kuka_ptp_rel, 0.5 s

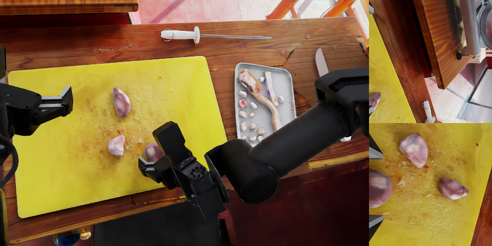R joints 111 -167 -53 -116 -102 -11 -71, 243 92 59, 48 31 -82, 55 -84 0, 75. L joints 25 18 30 -152 15 70 -30, 356 323 218, 78 -23 -58, -27 -96 2, 107. Camera 142 185 705, 26 -25 -93, -6 -97 24

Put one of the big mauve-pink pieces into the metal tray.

R: PTP_REL {A1 2.33, A2 0.84, A3 -1.86, A4 1.27, A5 1.33, A6 2.04, A7 0.14}
R: GRIP(46.0)
